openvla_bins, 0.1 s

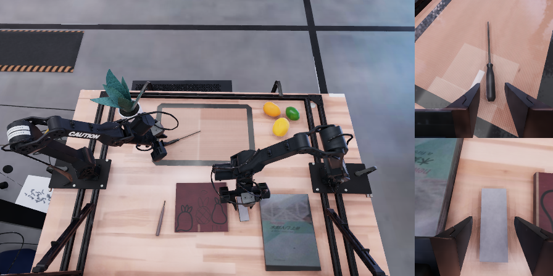R 133 255 964, 5 85 52, -99 9 -6, 50. L -168 11 1053, 59 10 80, 40 83 -40, 30. Camera 1001, 1 -43 -90

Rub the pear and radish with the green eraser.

128 128 129 128 128 128 165 134 136 123 127 139 146 77
